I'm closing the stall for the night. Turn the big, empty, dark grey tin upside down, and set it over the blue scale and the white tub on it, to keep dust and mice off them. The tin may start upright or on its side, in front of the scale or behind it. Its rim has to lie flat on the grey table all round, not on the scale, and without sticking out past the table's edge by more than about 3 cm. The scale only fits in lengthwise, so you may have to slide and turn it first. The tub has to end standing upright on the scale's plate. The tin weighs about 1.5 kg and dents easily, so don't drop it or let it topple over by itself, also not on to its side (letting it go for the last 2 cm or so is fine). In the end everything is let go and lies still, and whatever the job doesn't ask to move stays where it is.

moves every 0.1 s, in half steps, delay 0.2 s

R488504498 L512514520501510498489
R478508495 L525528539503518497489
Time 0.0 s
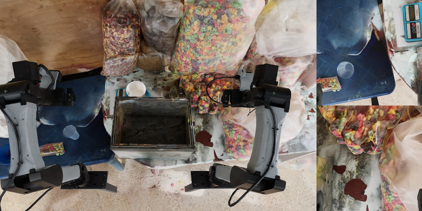C562 R576661346498588548600501502098 L400663343501590544600498503098

R462512492503500500489 L542550568505534494477
R452508489506502499489 L557562594509544492483
R449504486508504499487 L566568609513550490475
R451504488510506500493 L569566614519554490483
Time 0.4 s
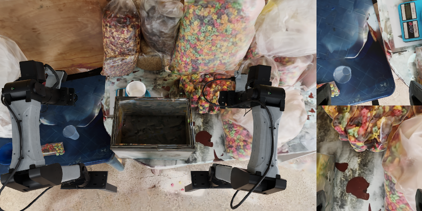C562 R572665345497589545600501504091 L403668348506590543600496494076

R454508490510508500490 L571562615522554489474
R455510492510508500493 L574562615525556489482
R455508494510508500489 L578562613525556489474
R457508493510510500492 L580566610525558489482
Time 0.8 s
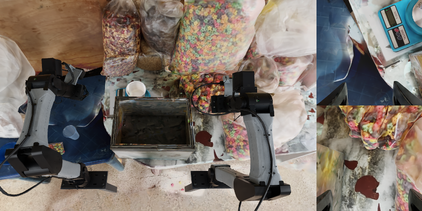C562 R563667342496588547600501507079 L411680361519589542596492473047

R457508493510510500489 L582568609524558486477
R457510493510510500493 L583570604524556486486
R457510493512510502495 L584566603527556486487
R458510494512510502500 L587558602530556486495
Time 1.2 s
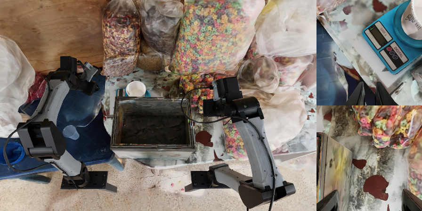C562 R554671340496588547600500508065 L422694377534585540585490449014

R459510493512512502500 L589552602531556484500
R461510494513512500500 L593554598531554484500
R461512494512512502500 L597558590528554484500
R463514495512512502500 L602560581526552485500
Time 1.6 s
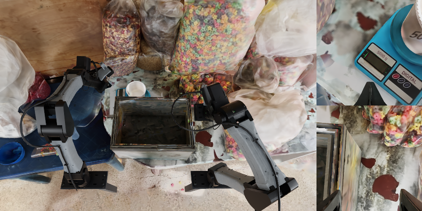C562 R544675338497587549600499508061 L435711394550580535567490426000

R471512497512512502500 L595548568523544485500
R477510499512510502500 L586540550519538487500
R486506501512510502500 L567524532513530487500
R489500504509508502500 L554514526512524489500
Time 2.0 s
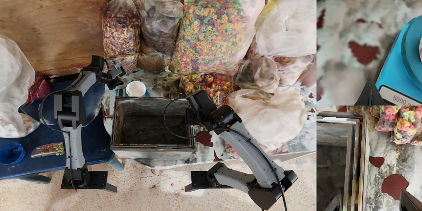C562 R538680335498586551600498507061 L448723406561574529548495412000

R493496505509508502500 L537508515508516491500
R496494505509506502500 L528506507505512491500
R499496504507504501500 L520502504502510491500
R502496501506504499500 L517500504502508491500
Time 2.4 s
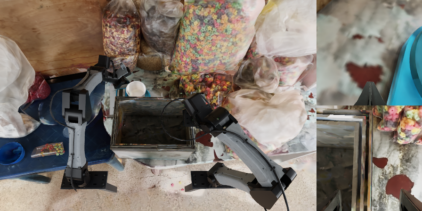C562 R535681335498585553600499505061 L455726410565571527539499408000

R503492503506504499500 L516500503501506493500
R503492503 L514502499499506494500
R503492503 L514502499499506494500
R502494501 L514502499499506494500
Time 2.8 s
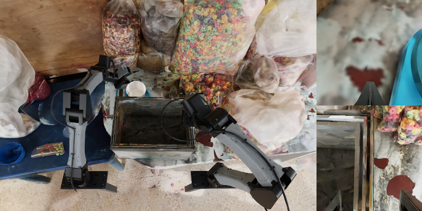C562 R535681335499585553600499504061 L455726411566570527538499408000

R500494500 L511502496498504496500
R503496500 L508502496
R503496500 L505500497
hold
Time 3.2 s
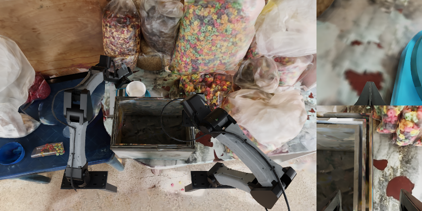C562 R535681336500584555600498503061 L457727411568569526537499407000

hold
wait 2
R498520512
R495538525
R495556535
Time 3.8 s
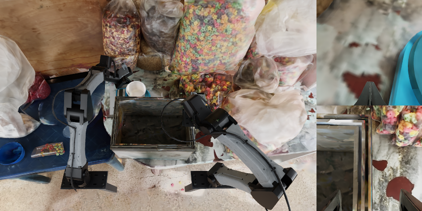C562 R535680336499583555600499503061 L457726411568569525536498407000

R491558542
R487552541
R484546539
R483528527499496504500
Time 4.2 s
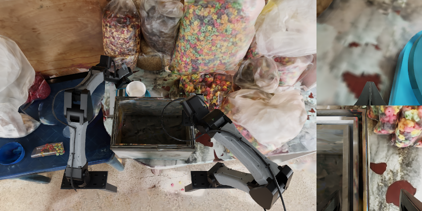C562 R536688339502583555600497501061 L457726411568569525536498407000

R485516519
R487508510497496503460
R491506505497496503460
R493506502496496502460
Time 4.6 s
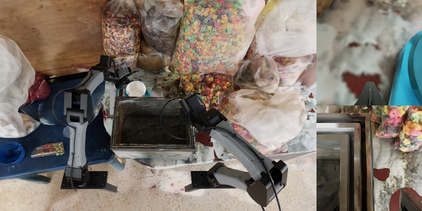C562 R535692343502583556600498500061 L457726411568569525536498407000

R499508502497498497478
R502508501497498497482
R502506501497498497482
R502506501497498497482
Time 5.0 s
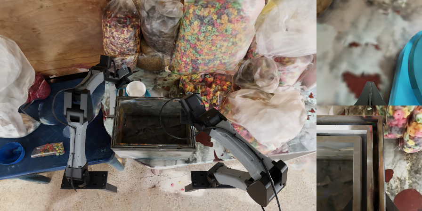C562 R534692343499583556600500502019 L457726411568569525536498407000

R508502499
R515498494
R535498492 L504508501500502500500
R553498489 L512516502
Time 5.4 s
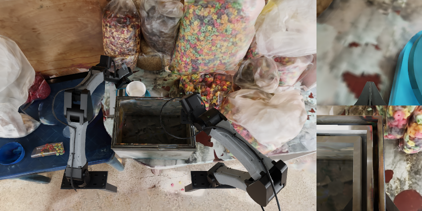C562 R534692344499583556600500502019 L457726411568569525536498407000

R578498484 L517524504500504500500
R592498480 L522526505
R569500479 L519522505
R565500478 L523528503503506500500
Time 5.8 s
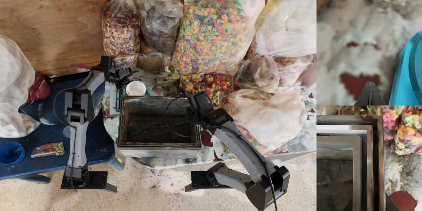C562 R542692345499583555600500502019 L458728411568569524536498407000

R565498481498494499490 L529534503503506500500
R562498481498494499490 L530536504500506500500
R569498479 L533542501500508500500
R571498480498492499490 L534546500500508500500
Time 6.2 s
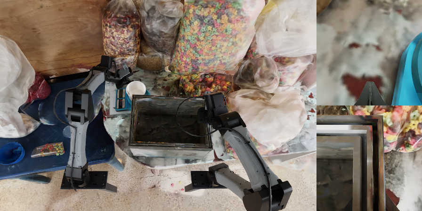C562 R554692344500584555600500499019 L458728412568569525535499407000

R561498483500492500490 L534548494497508500500
R561498483501492498490 L535552490497508500500
R552498484501490498490 L536556488494508501500
R546498486501488498490 L537560486494508501500
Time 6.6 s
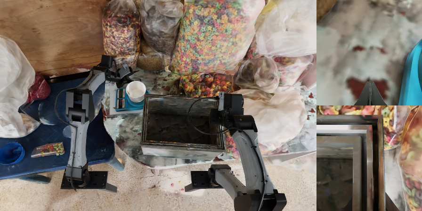C562 R566692343502584554600500496019 L459728413569568526535500406000

R538498485500490500490 L537564484493508502500
R527498489500488500490 L538566482492508501500
R523498491500488500490 L539570481492510501500
R514498493500490500490 L541570479490510502500
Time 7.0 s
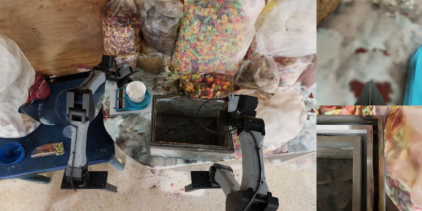C562 R577692341501584555600501496019 L459728414569567527535502406000

R509498495498490499490 L539570478490510502500
R508498494498492499490 L539568478489510501500
R507498495498494499490 L538568476489508501500
R497498495498494499490 L538568476489508501500
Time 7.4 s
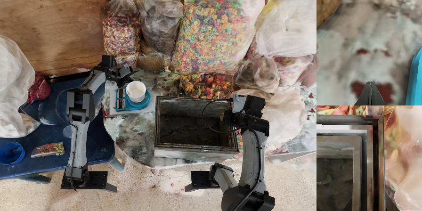C562 R580692341500583555600501498019 L459728415569567528535503406000

R488500493 L539570475489508501500
R482500493 L539570475489508501500
R482500493 L536568475489508501500
R484500492498498499529 L536568475489508501500
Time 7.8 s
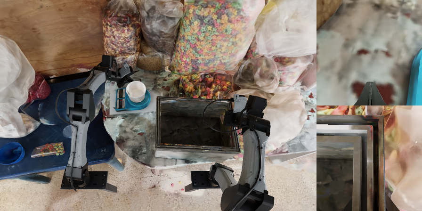C562 R581692341499583555600501499019 L459728415569567528535503406000

R485500493498498499529 L536568472487508503500
R486500491499498502523 L536568472487508503500
R494498492 L536568472487508503500
R495498493 L536568472487508503500
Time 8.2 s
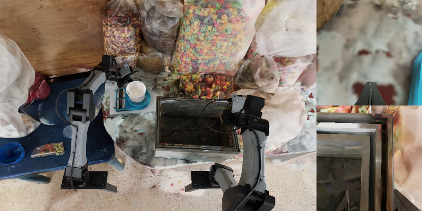C562 R579692341499584555600501501046 L459728416569567528535504406000

R495498493 L536568472487508503500
R497498495 L534566471486508501500
R495498496 L533566470486508501500
R496500499 L533566470485508503500
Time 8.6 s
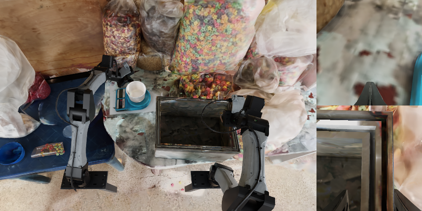C562 R579692340499584554600500500046 L460728416569566529535505406000

R494500501 L533566470485508503500
R496500502 L533566470485508503500
L534566468485508503500
L534566468485508503500
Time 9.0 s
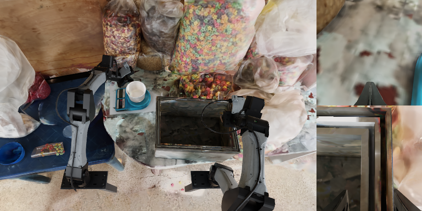C562 R579692340500584554600500500046 L460728416569566529535505406000

L532566467485508503500
L533566470485508503500
L534566468485508503500
L532566467485508503500
L532566467485508503500
L532566467485508503500
R500500500 L500500500500500500500
hold
L503502497
L502502494
L501502493
L500502490
L500502490
L499502489
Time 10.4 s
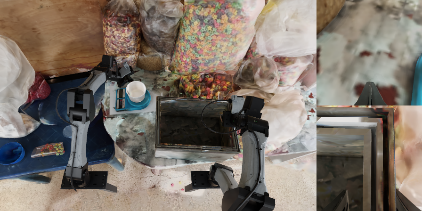C562 R579692340500584554600501500046 L460728416569566529535505406000

L500502487
L500502484
L500502484
L500502484
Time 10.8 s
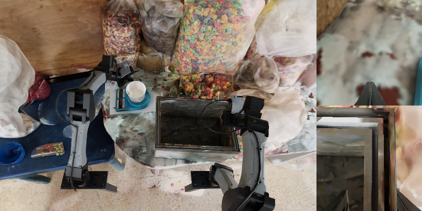C562 R579692340499584554600501500046 L460728417569565530535507406000

L498502483494500501500
L500500484493500502500
L499498489494500501500
L495496493
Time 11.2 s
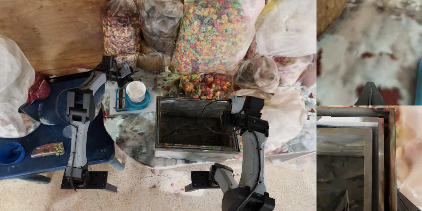C562 R579692340499584554600501500046 L460728416569565531535507406000

L495496496
L497496497
L494496501
L496494502
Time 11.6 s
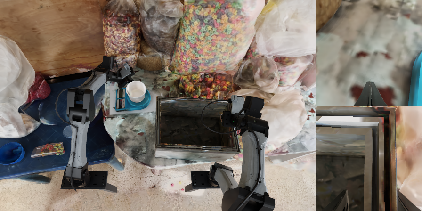C562 R579692340499584554600501500046 L460729415569566529534506406000

L495496503
L496494505
L496494505
L488494493496496507500
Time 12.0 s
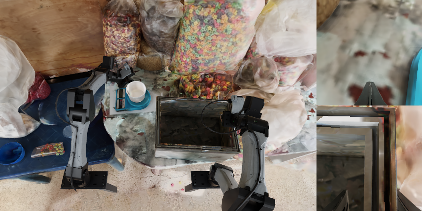C562 R579692340499584554600501500046 L461729415569566528534505406000

L480492483492490516500
L472490474488488524500
L469482475488484527500
L468480489498488527500
L464484499504488527500
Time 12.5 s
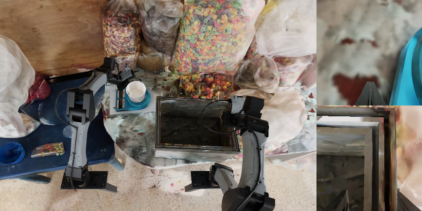C562 R579692340499584554600501500046 L459732410564573523536499407000

L463494501506490528500
L460506498504492529500
L462514499504492524500
L463520498502494517500
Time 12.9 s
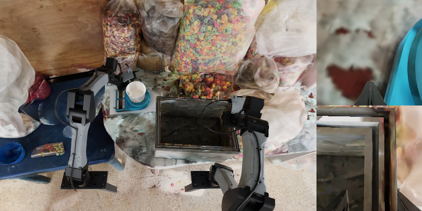C562 R579692340499584554600501500046 L458732408554580525538503407000

L464524499500494513500
L466528498498494512500
L466528498497492510500
L467528496497492510500
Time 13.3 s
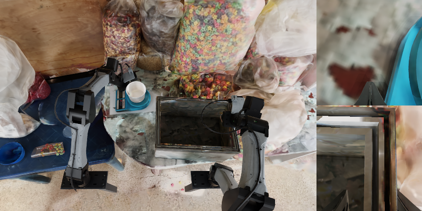C562 R579692340499584554600501500046 L458733408551581527537507407000

L468528495494492511500
L468526495494492511500
L468526495492494509500
L469526493492494509500
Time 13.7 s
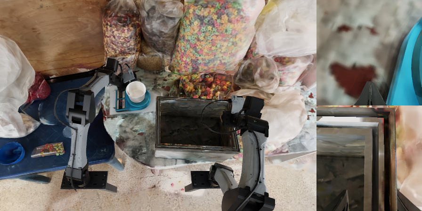C562 R579692340499584554600501500046 L458733408551581528537509408000

L472524493492494509500
L476524491492494509500
L478524492494496508500
L479522491492496506500
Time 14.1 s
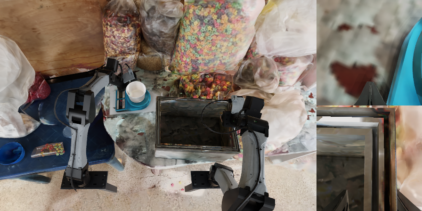C562 R579692340499584554600501500046 L457733408550582529538509408000

L482522490493496505500
L483520489493496505500
L485520490493496505500
L486518489492498504500
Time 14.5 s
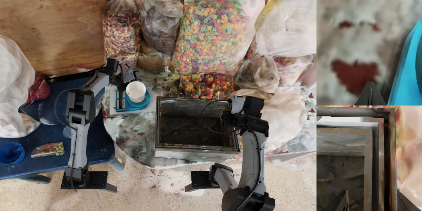C562 R579692340499584554600501500046 L457734409549582529538510408000

L486518489492498504500
L488518490492498504500
L488518490492498504500
L488518490492498504500
L488518490492498504500
L489518488492498504500
L489518488492498504500
L489518488493498502500
L489518488493498502500
L489518488492498501500
L491522480492498501500
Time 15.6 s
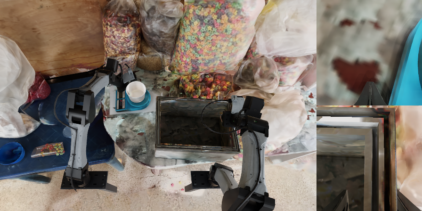C562 R579692340499584554600501500046 L456734409548583530538511408000

L493524474490498500500
L495526465490502497500
L500526456487504497500
L504526449487508494500
